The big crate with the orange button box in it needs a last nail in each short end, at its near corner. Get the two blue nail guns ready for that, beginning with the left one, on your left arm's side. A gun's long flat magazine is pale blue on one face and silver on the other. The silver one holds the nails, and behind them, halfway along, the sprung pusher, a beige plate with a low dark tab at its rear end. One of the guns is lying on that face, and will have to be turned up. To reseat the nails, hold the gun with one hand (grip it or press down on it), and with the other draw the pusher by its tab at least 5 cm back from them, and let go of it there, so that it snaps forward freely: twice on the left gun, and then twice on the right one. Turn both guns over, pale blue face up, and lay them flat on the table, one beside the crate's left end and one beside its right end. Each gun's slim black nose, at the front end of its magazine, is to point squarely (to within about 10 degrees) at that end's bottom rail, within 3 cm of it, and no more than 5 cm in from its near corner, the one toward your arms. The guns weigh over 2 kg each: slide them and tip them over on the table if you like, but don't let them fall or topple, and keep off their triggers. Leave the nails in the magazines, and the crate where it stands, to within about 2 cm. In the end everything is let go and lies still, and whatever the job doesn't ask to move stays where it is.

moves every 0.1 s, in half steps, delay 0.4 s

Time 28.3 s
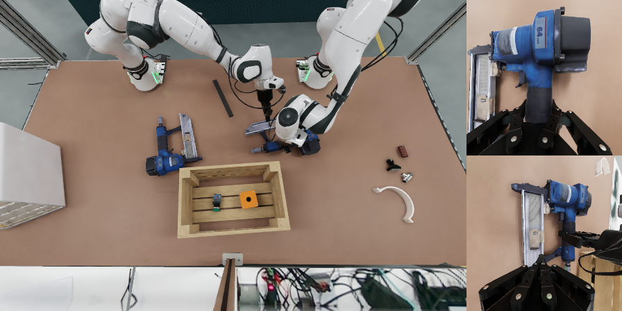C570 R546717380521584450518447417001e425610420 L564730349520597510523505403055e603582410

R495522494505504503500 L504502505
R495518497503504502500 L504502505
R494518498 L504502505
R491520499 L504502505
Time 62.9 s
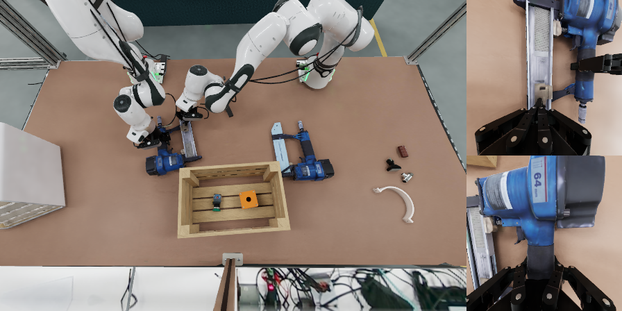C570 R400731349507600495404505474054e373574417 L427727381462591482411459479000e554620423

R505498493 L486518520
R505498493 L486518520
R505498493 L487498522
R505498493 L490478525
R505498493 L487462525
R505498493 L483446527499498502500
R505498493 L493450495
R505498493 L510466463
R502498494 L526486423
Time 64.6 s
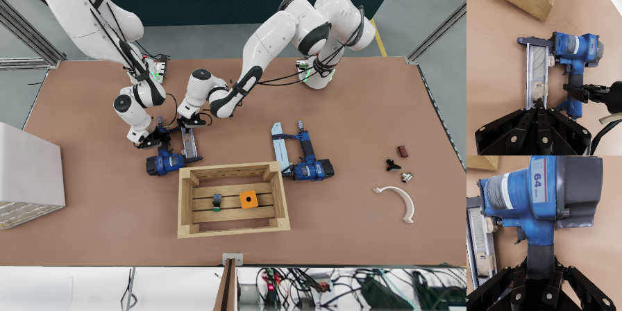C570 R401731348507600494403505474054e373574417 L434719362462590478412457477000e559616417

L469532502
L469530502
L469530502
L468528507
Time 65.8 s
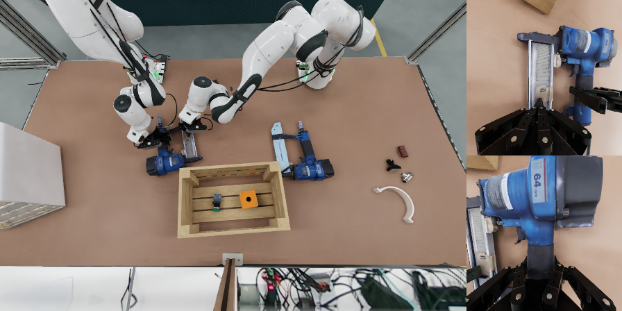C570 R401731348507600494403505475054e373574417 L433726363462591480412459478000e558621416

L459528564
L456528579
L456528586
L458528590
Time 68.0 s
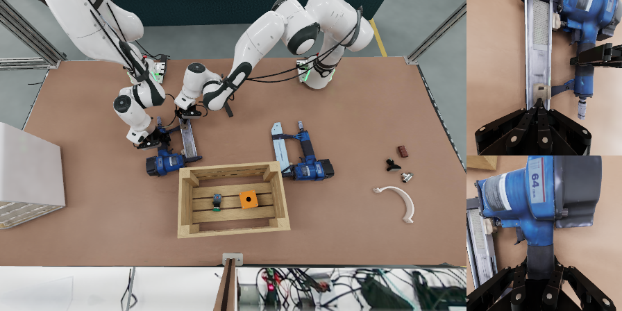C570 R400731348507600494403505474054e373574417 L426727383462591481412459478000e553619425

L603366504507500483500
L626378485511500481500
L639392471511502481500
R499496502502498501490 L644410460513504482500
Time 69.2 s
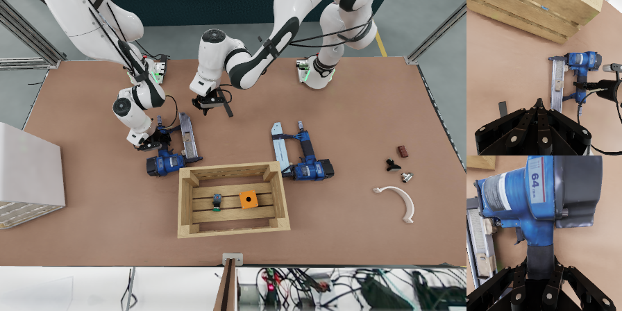C570 R401729348506600501403506476054e373574417 L465685369478596486407475473000e582582426

R380472564513462509490 L617434439515506489500
R357478577510456507490 L616432438514506490500
R344480588510452507490 L613430435514506490500
R342480591508450506490 L605426435514504490500
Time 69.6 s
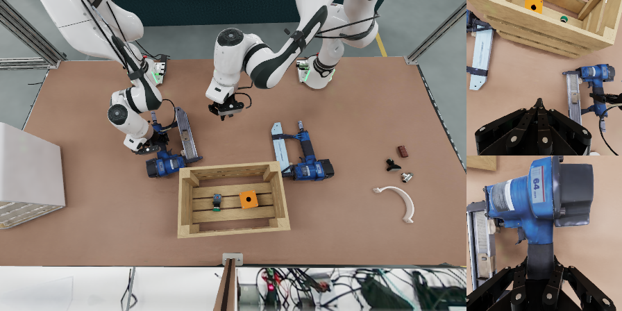C570 R399722347501599512404505471054e371572420 L489675356489599490405486472000e593576427

R346480589508450506490 L597422437515504493500
R356480581507450505490 L567432452512506497500
R363480574505448503490 L541444463513508499500
R372482566505448503490 L508464481510508503500
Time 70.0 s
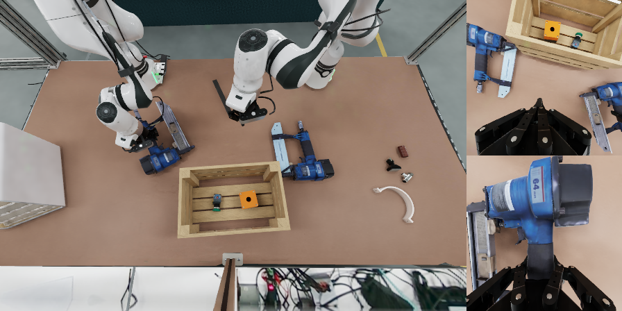C570 R381721353495599515414503450054e368570424 L512666345498600494405496470000e599573428

R375482561505448503490 L486478492509508504500
R380484557505448503490 L474486499508508506500
R386484553505446503490 L471488499507508507500
R391484550503446502490 L471488499507508507500
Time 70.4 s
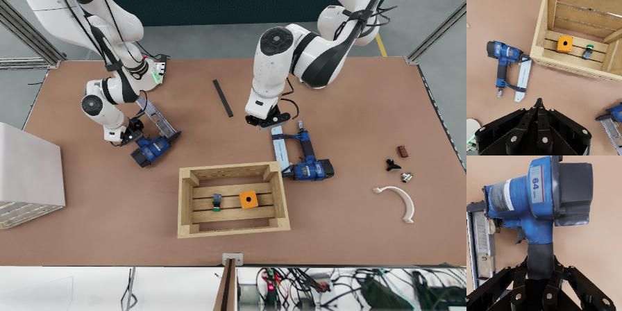C570 R365720359490598515427503432054e364567430 L524659338503600497405501469000e602572428

R396484549503446502490 L471488499507508507500
R406482546504448505490 L473490496505506506500
R413480543504448508490 L477492494504504505500
R435470540506456516490 L483496493
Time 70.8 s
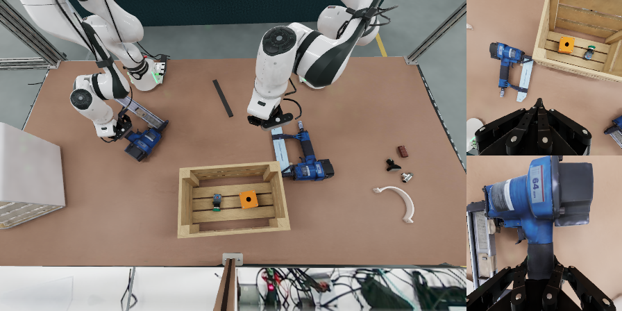C570 R347719363484598512449502414054e360566434 L525658338503600498405502470000e603572428

R453462538505464523490 L489498495
R483446534508478537490 L495500497
R504432535510490549490
R524422532511500560490
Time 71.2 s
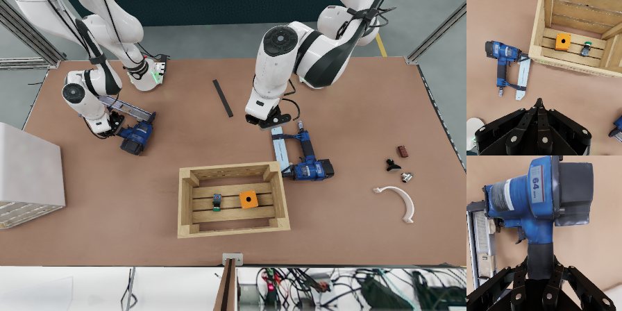C570 R335718365477597508471501404054e358565438 L522657338500600500404500473000e602573427

R536418526512504565490 L504498501
R543420516512504570490 L503498502
R546426508512504570490 L503498502
R549438500513506571490 L503498502
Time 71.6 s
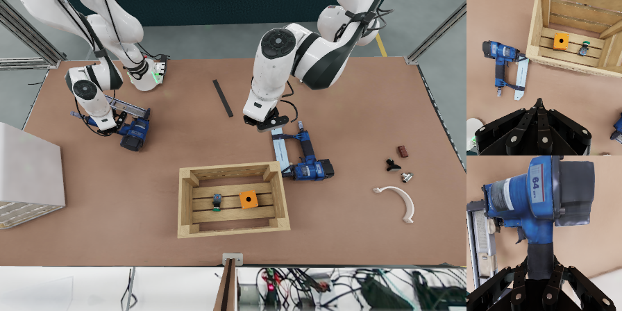C570 R335712367462592508478499403054e360564441 L521657337500600501404500473000e601573425

R552448493513508571490 L503498502
R555458485516508573490 L503498502
R560464479518510574490 L503498502
R565472475520510576490 L503498502
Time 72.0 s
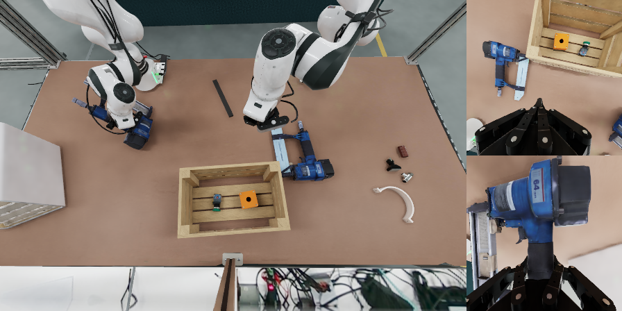C570 R347700370432573513475494403055e367566439 L521657337500600501404500473000e601573425

R570478471521510577490 L503498502
R564484469520508571490 L502498504
R559488469520508566490 L502498504
R541492473516506553490 L502500504
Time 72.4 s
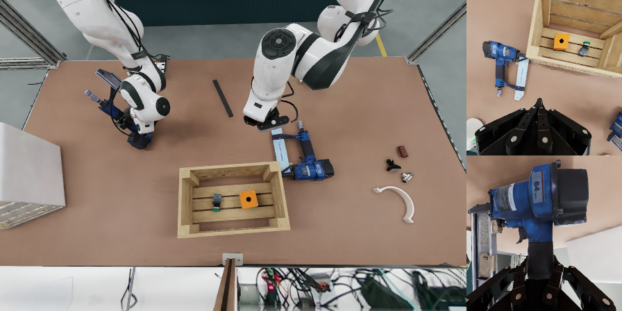C570 R359694369414547519473490404054e376573423 L521657337500600501404500473000e601573425

R523496477513506544490 L502500504
R504500483509504529490 L503502502
R489502487506502519490 L503502502
R480504490505500513490 L503504502
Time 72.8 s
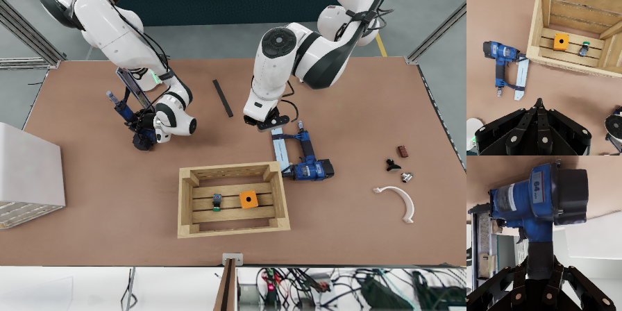C570 R371691366405518525473489404055e388587406 L521657337500600500404500473000e601573426

R477504491505500511490 L502502501
R477504494505500511490
R477504494505498511490
R479504495505498511490
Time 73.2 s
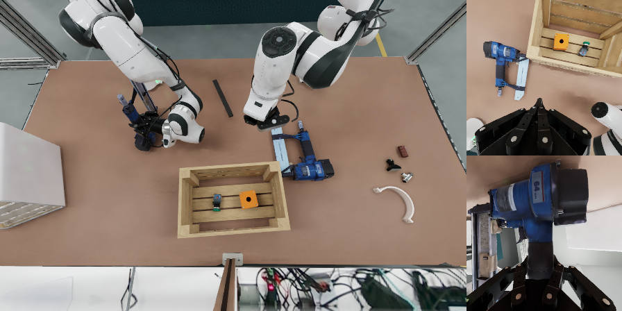C570 R374691365404510527472489405055e393594401 L522657338500600500404500473000e601573426

R485506494504498508490
R492506497
R500506497
R502508497
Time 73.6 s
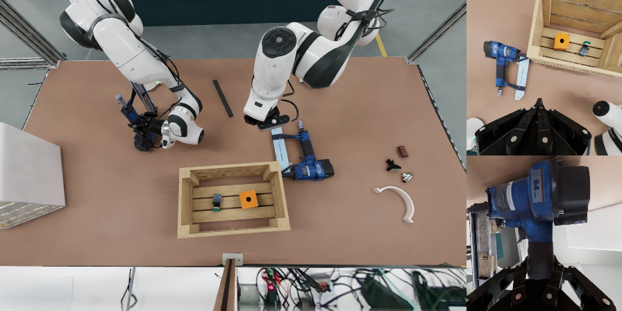C570 R372690364404507528472489405055e393595400 L522657338500600501404500473000e601573426

R502508497
R502508497
R502508497
R501504498
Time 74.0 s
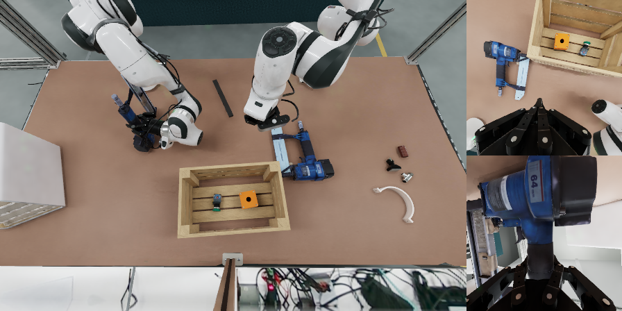C570 R371690364404503527473489405055e394597399 L522657338500600501404500473000e601573426

R500500500500500500490
R499500502500500500532
R499500502500500500532
R499500502500500500532
R499502504500502500523
R511502508503502500510
R521502508
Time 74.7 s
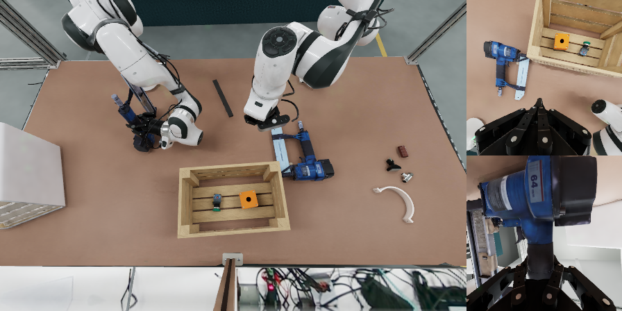C570 R371690364404503527473488404062e394597399 L522657338500600500404500473000e601573426

R543500501505500496500
R561498497505500496500
R574486496506500495500
R577474499506502492500
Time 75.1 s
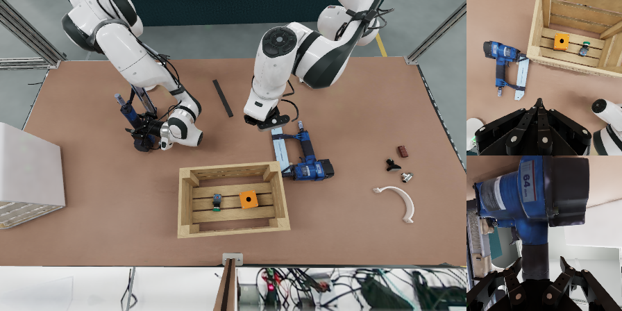C570 R371690362404504526474488404086e394597399 L522657338500600500404500473000e601573426

R566444508506502482500
R550416516504504473500
R530386527503504465500
R516360536500504458500
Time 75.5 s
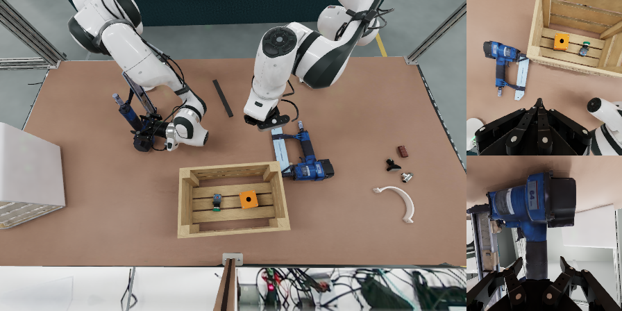C570 R380690359403506523477489403086e397598400 L522657338500600500404500473000e601573426

R499354543499502450500
R484364550496500443500
R466386554493494431500
R457404557490492424500
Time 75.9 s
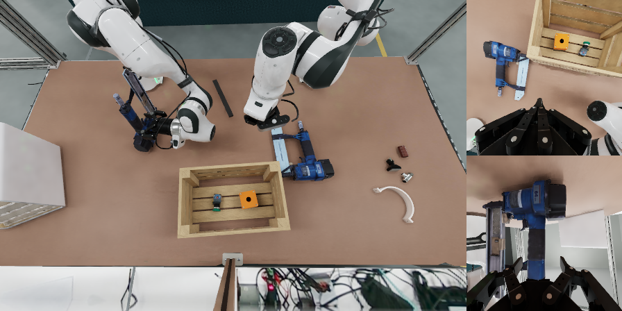C570 R388678357404518521477493403086e394591406 L522657338500600500404500473000e601573426

R447416560488490420500
R445422564487488419500
R439442562485488418500
R437460558482490418500
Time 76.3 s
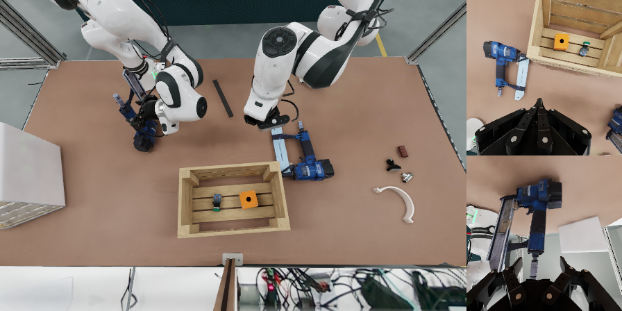C570 R388659358414548519478498403086e382574425 L522657338500600500404500473000e601573426

R430486553480490417500
R429506548479492416500
R431518544479492416500
R435524542479492416500
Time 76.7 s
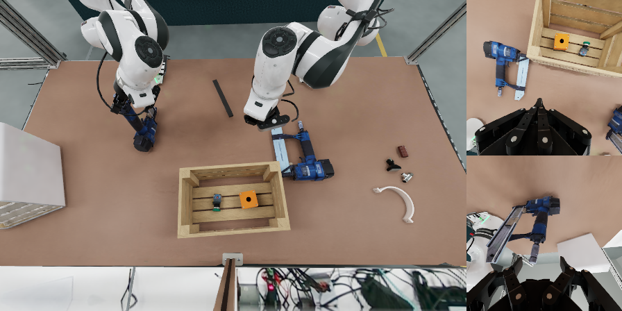C570 R383647361436576510484500401086e368564451 L522657338500600500404500473000e601573426

R447534536480492414500
R460542533483492414500
R475560524490494411500
R489572519496492413500
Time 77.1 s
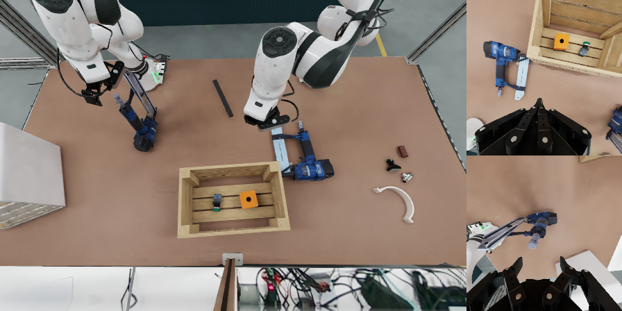C570 R369645363476597499489496401086e353567478 L522657338500600500404500473000e601573426

R497580510500492411500
R507580505501492412500
R512580497501490412500
R514580488503490414500
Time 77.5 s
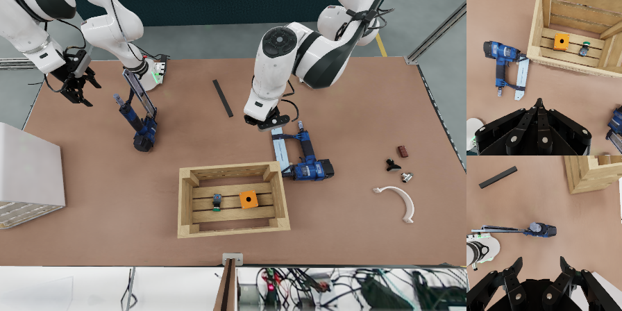C570 R360651365513599493492494400086e343572489 L522657338500600500404500473000e601573426

R523586482500488417500
R525584479500488424500
R522560479500492446500
R522548479499492453500
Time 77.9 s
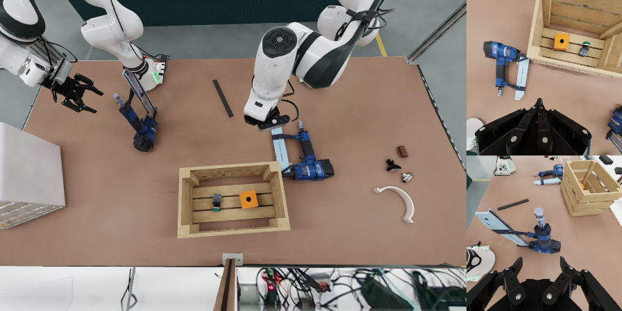C570 R357665367560580495498496400086e330574482 L522657338500600500404500473000e601573426

R523526482500494463500
R527528483498492454500
R527520487497496459500
R529514487497498459500
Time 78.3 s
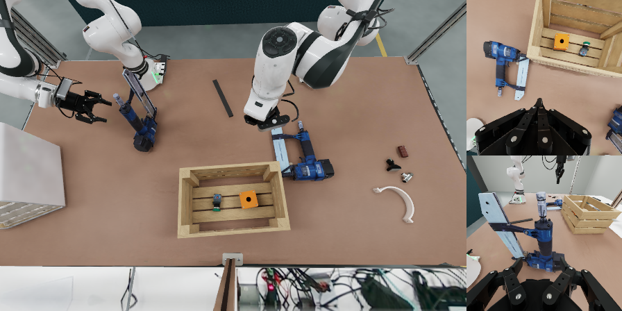C570 R359678365582558498502494400086e321574467 L522657338500600500404500473000e601573426

R533504484497498456500
R532488483498500462500
R526480484498502469500
R523476489499502477500
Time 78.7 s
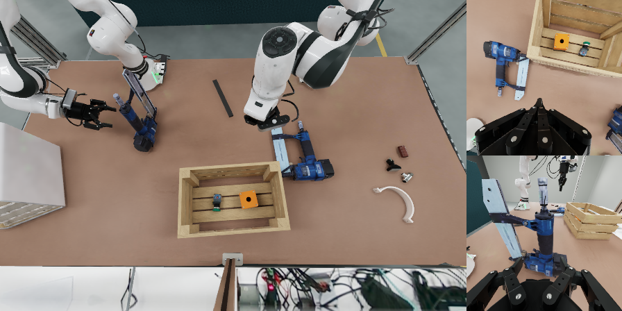C570 R359688365589545503507493401086e314578453 L522657338500600500404500473000e601573426

R517474493500502483500
R515476496500500486500
R514478498501500488500
R514480498501500488500
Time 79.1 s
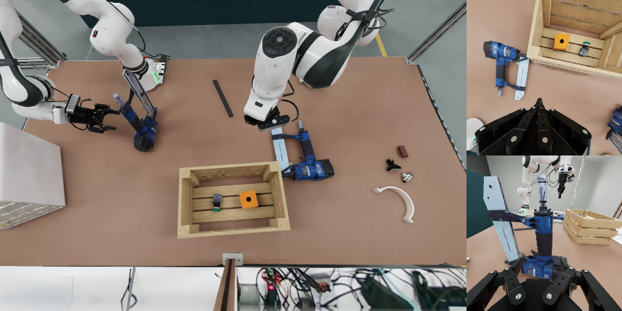C570 R361690363593536502506491401086e307583450 L522657338500600500404500473000e601573426

R511484495501502491500
R508488496502502494500
R504492498
R500496500
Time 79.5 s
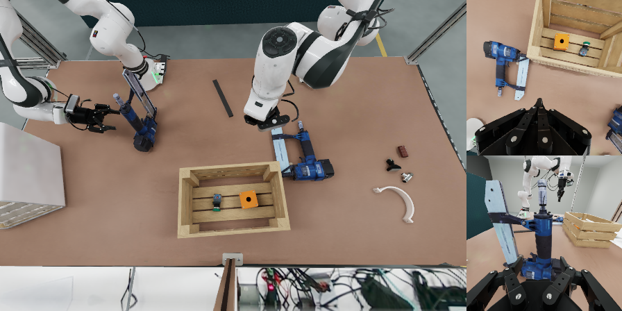C570 R362688363595532503506490401086e304585451 L522657338500600500404500473000e601573426

hold
R498502503
R500504503
R500504503
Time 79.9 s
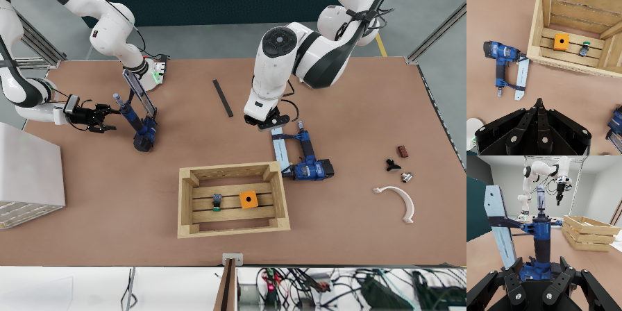C570 R363686362596529502505490401086e302587452 L522657338500600500404500473000e601573426

R500504503
R500504503
R500504503
R500504503
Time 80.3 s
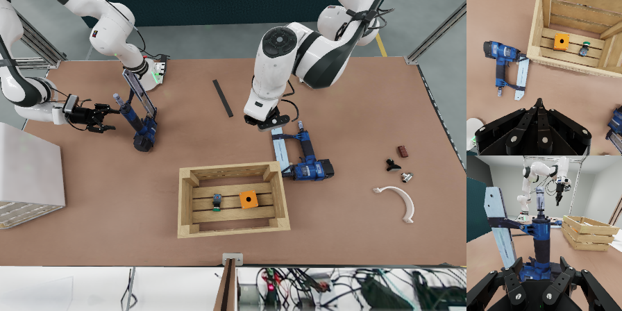C570 R363686363596529502505490401086e302587452 L522657338500600500404500473000e601573426

R500504503
R500504503
R500504503
R500504503
R500504503
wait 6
R508504499
R517504497499500502500
R537510497499500504500
R554512497
R568516497500500507500
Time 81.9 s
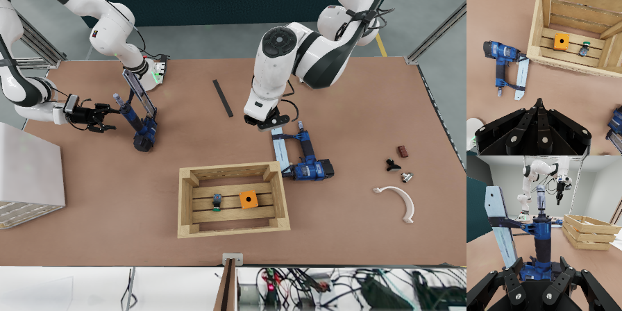C570 R363687363595530502505491401086e303587452 L522657338500600500404500473000e601573426

R577516496501502506500
R578516494
R575516495500504503500
R568516494
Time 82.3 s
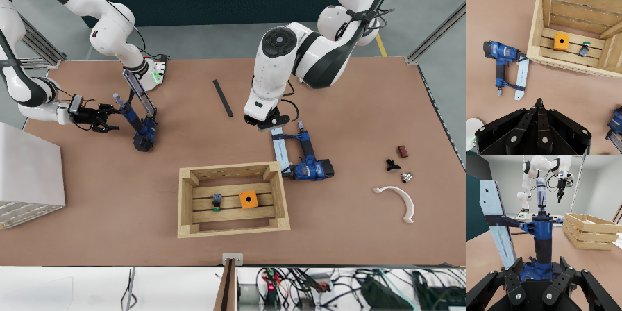C570 R368689363594533503507490401086e303586451 L522657338500600500404500473000e601573426

R565514492
R553508491
R543502489
R529494487499504494500
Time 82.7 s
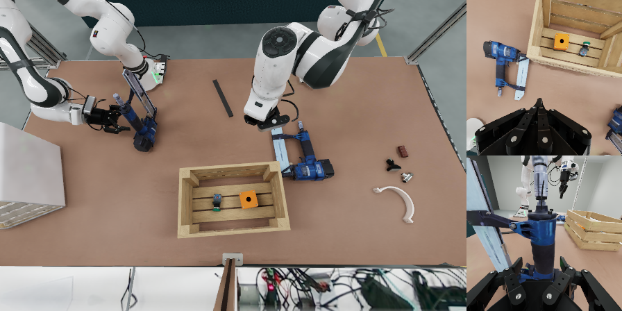C570 R378692364593536503507491401086e304586449 L522657338500600500404500473000e601573426

R518490486499504492500
R513486485499504492500
R512486484499504492500
R512486484499504492500
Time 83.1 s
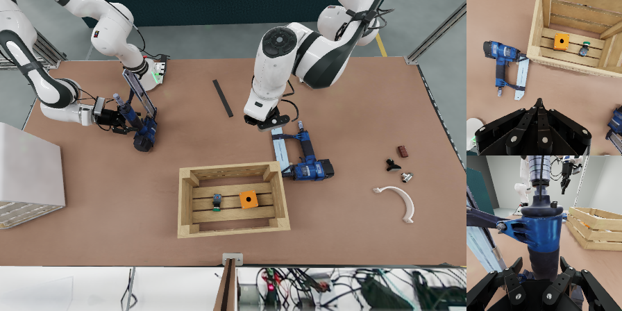C570 R385696365592539504508492401086e304586447 L522657338500600500404500473000e601573426

R512486484499504492500
R510488485497504493460
R509490487497502493460
R505492489496502495460
R503494492496502495460
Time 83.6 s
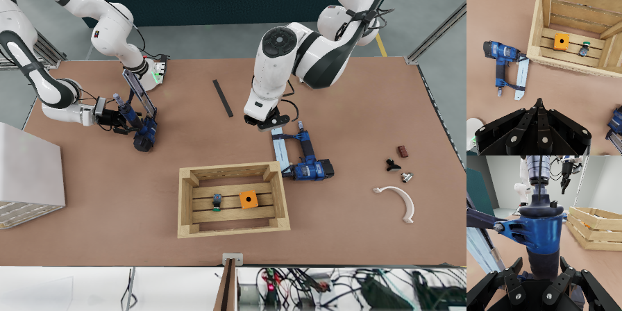C570 R385695365592538504507492401086e304586446 L522657338500600500404500473000e601573426

R503496500498500496460
R502496501497498498460
R502496501498498499460
hold
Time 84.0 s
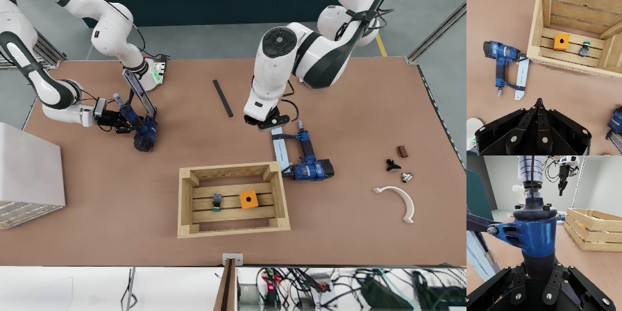C570 R386695363593536502505492400054e304586446 L522657338500600500404500473000e601573426

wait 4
R509498501499500504490
R517500500500500510490
R537502500501502526490
R552506500502506538490
R566508500506508553490
R574512506509510563490
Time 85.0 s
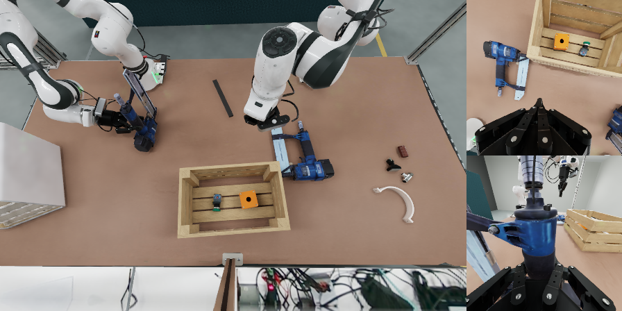C570 R387695363593536502506491401054e304586446 L522657338500600500404500473000e601573426

R576516510514512569490
R578522511516514570490
R573534505518516572490
R500500500500500500490
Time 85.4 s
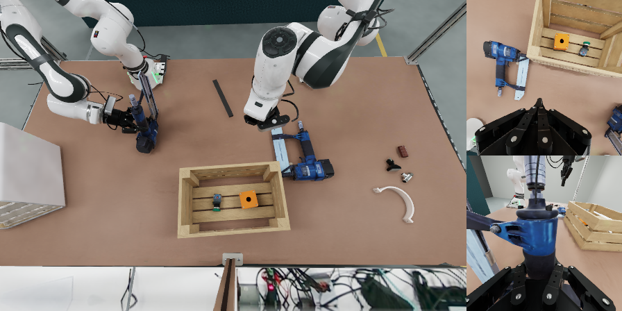C570 R397696361584555498506487401054e310581446 L522657338500600500404500473000e601573426

R500500500500500500490
hold
hold
Re497502500
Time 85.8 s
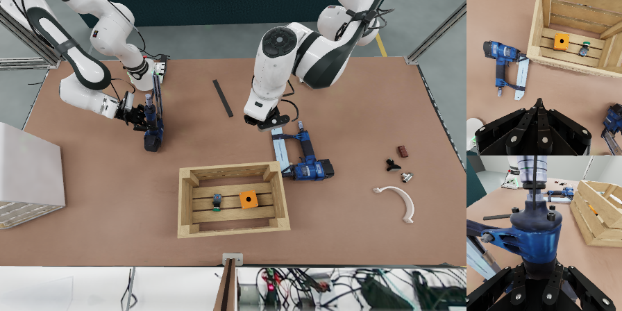C570 R404698363571570499509488401054e322573445 L522657338500600500404500473000e601573426

R500500500e500500500
R500500500500500500490e500500500
Re500500500
hold
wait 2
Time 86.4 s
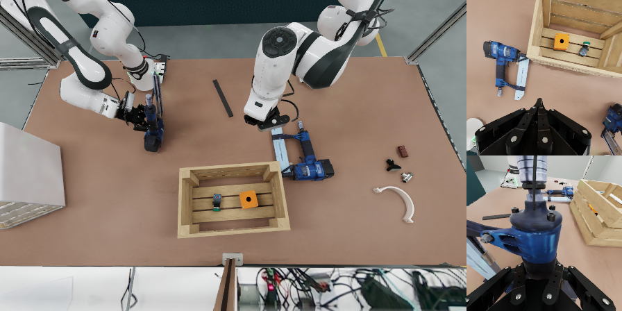C570 R404698363571570499510488401054e322573445 L522657338500600500404500473000e601573426

hold
R507500497503502507490
R514500498503504512490
R530506497506508526490
R545510495507512539490
R559520493511518557490
R565530488514520566490
R563542481514522574490
R500500500500500500490
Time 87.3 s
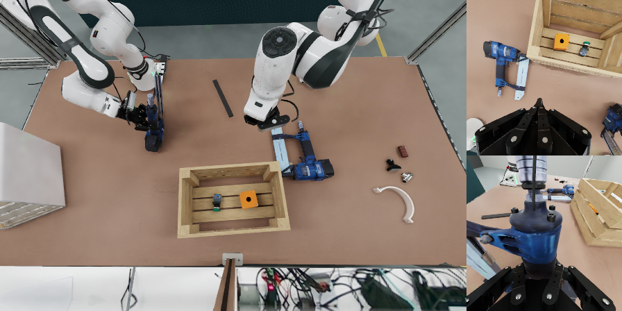C570 R407698363567574497509488401054e326572445 L522657338500600500404500473000e601573426

R500500500500500500490
hold
hold
hold
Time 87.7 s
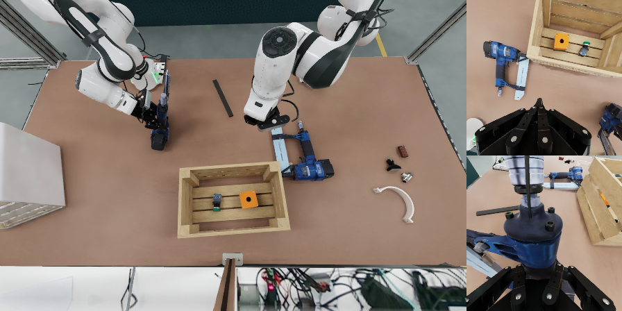C570 R414699365556583498511491401054e335568444 L522657338500600500404500473000e601573426

Re498500499
R500500500e500500500
Re500500500
Re500500500
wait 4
R504500501501502506490
R508500499499504512490
R518502498499508526490
R525506496498512540490
R532516486501520557490
R535524476501524567490
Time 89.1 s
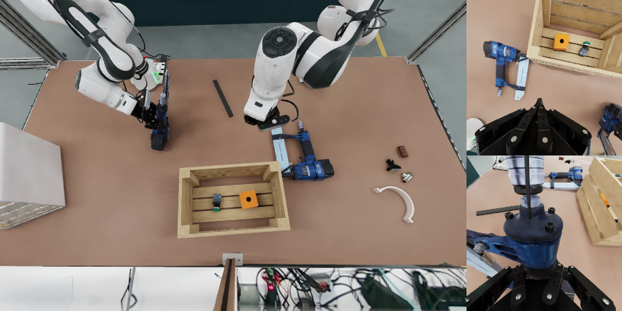C570 R414699365556583498512490401054e336568444 L522657338500600500404500473000e601573426

R531536463502528573490
R530546455504528574490
R523556450504528574490
R519564450505528575490
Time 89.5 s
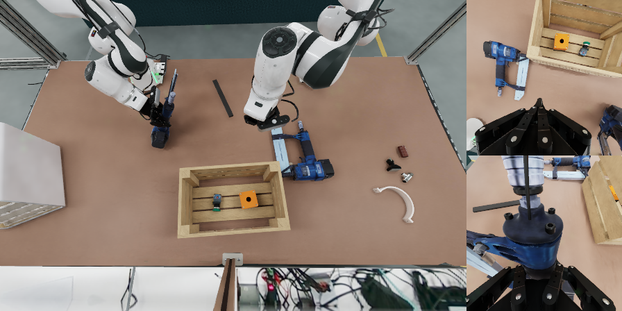C570 R419700368538592496511492401054e346565446 L522657338500600500404500473000e601573426

R500500500500500500490
R500500500500500500490
R495490504
R491492506
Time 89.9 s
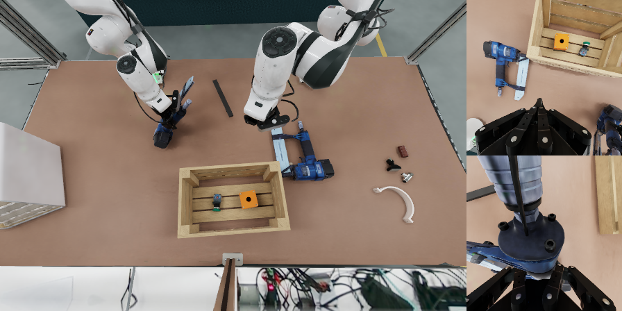C570 R423703366515599494506493400054e361564444 L522657338500600500404500473000e601573426

R491492506e484498508
R493496503e491500506
R497500500e499500502
R501502498500500500490e504500498
